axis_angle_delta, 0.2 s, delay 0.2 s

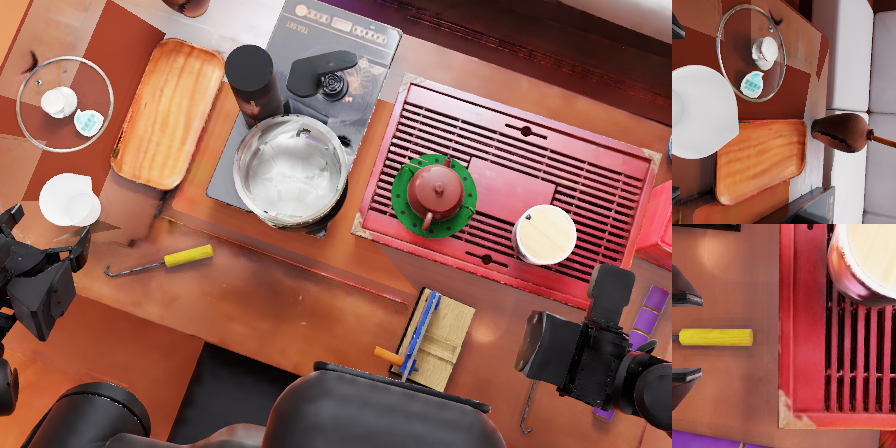R 222 -289 87, 10 -2 -99, -11 -99 1, 45. L 260 494 91, 86 -10 -49, -11 -99 1, 103. Camera 156 37 1252, 15 3 -99, 21 -98 0

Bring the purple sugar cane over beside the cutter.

right position: 0.0 0.0 0.0; gripper: 4.6
left position: -1.5 0.3 3.0; rotation: 0.76 0.11 -0.64 0.4; gripper: 10.3
